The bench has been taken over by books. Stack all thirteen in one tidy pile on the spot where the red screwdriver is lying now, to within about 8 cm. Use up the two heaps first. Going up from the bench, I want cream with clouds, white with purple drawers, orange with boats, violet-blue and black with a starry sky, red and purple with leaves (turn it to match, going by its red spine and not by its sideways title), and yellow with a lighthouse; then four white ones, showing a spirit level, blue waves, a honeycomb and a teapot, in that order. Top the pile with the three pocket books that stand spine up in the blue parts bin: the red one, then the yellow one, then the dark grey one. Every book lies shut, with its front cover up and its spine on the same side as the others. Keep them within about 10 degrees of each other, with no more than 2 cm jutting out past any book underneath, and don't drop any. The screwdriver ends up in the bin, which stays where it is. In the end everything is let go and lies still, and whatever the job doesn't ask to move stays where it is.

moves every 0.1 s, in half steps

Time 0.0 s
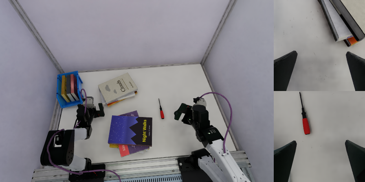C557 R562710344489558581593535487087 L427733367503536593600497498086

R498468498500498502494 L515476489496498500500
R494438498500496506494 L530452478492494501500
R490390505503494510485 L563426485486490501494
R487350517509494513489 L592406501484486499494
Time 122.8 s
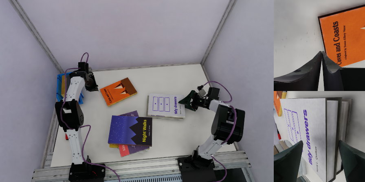C557 R572731372436554554560579492063 L426727398508590542595480526000

R537492489
R529474490
R521466484496494502500
R516456477494494504500
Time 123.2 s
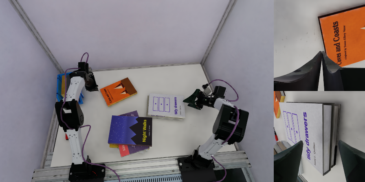C557 R579728374438555556563578493063 L426727398508590542595480526000

R514450475494494504500
R504462474494496506500
R494472475494496506500
R488480477496496506500
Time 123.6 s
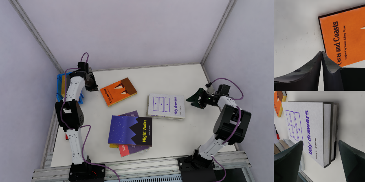C557 R582725373438556555562578492063 L426727398508591542595480526000

R487480481498496504500
R487480485
R489480487
R489480489
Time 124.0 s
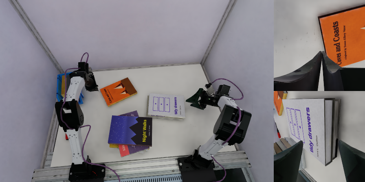C557 R581724371437556554562578491063 L426727398508591542595480526000

R493484491
R494492496
hold
hold
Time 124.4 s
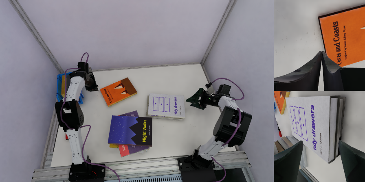C557 R580722370436555554561579493063 L426727398508591542595480526000

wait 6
R481484515496498504500 L502498494506512500514
R462466527493496508500 L505496488514526501507
R464466527493498508500 L505492488514526501506
R455472537491498509507 L508468497522528500500
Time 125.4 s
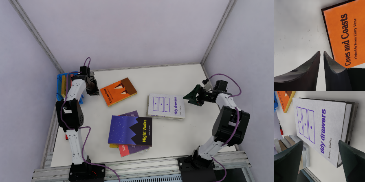C557 R575717374433554552561579496064 L426735393510592538597482519005

R451484539485500511507 L507442513532528498506
R438484552485500513506 L509440511536532497506
R455492545487500509500 L507444513530526496505
R456496547487502509505 L509452511530526496507
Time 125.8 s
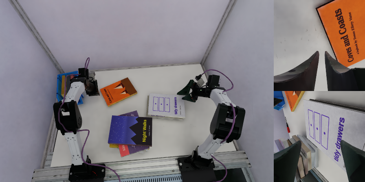C557 R565714379429553546557582495071 L426733393515588544598480506011

R458498555489502509505 L509456511528528496507
R445498566489500509500 L512462501528532496505
R456500555492500505500 L510454507526526496500
R456502555492500505500 L511452509530526496506
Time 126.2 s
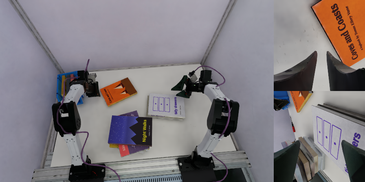C557 R557713386425551541554584494074 L427735391521586547598480494017

R456504559491502507500 L513452509530528496506
R445506568491500507500 L514454505532532496505
R456510553494500506500 L511454509528526496500
R454512553493500508507 L511454509528528496506
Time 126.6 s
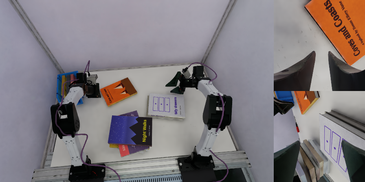C557 R548713393422550537551586493075 L427736390526582550596480482023

R454512557493500510507 L514454507531530494506
R443512570495500510505 L516456503531534494500
R454514555495500508500 L514454505529526494500
R450516551495500510500 L514452507529528494505
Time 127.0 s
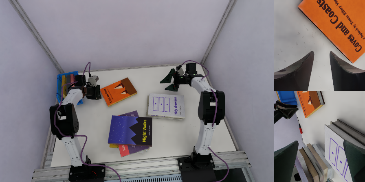C557 R539715400419548534548587492080 L428736388533579552593481470028

R448516554495500512500 L516452505531530494505
R439516568497498514500 L516454501531534494500
R452516553497498510500 L514454503529526494500
R448522546497498510500 L516454503529528494505
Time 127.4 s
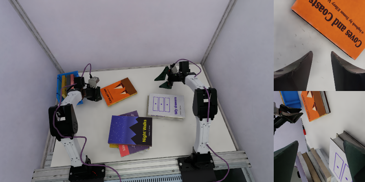C557 R531718407416545530545589492080 L429737387540575553589482458032

R448522548497500512500 L516454501531530492505
R437524562499500514500 L518456499531534492500
R450522549497500510500 L516454501527528492500
R448530546495500510505 L516454501529530492500
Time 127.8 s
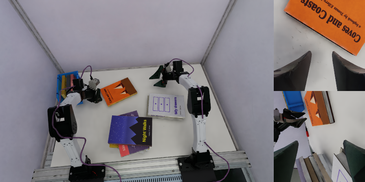C557 R522722413413541528541591491081 L429737386547570553584484448036

R448530546497502512505 L518454499531532492500
R444532558499502514500 L518458495531534492500
R442548552497502514500 L521460491535540491506
R446558546495502512500 L523458490537546491506
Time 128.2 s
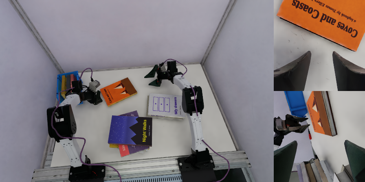C557 R513727420411537526536593491085 L430738384555565552576487436039

R468554532497502510500 L523460486539550489506
R486544523500504506500 L523462484541552487500
R501536518500506502500 L525474482539554485500
R507532517500506500500 L526486478537554483500
